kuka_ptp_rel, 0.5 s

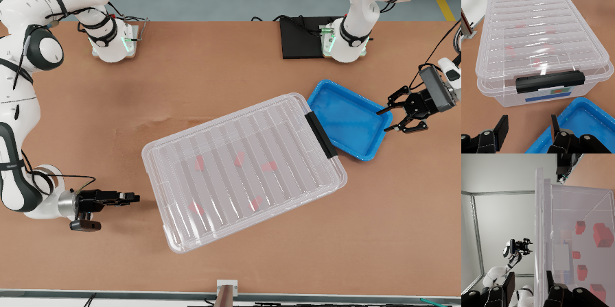R joints -15 70 19 -62 72 88 -40, 708 -294 178, -9 99 7, 0 7 -100, 42. L joints -9 -9 22 -136 -47 117 117, 487 488 290, 15 -69 -71, -98 -22 1, 55. Camera 865 35 1058, -33 -2 -94, -1 100 -2

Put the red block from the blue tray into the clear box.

R: PTP_REL {A1 0.14, A2 -0.12, A3 -0.43, A4 -0.08, A5 0.33, A6 -0.21, A7 -0.04}
R: GRIP(42.2)
L: GRIP(56.3)
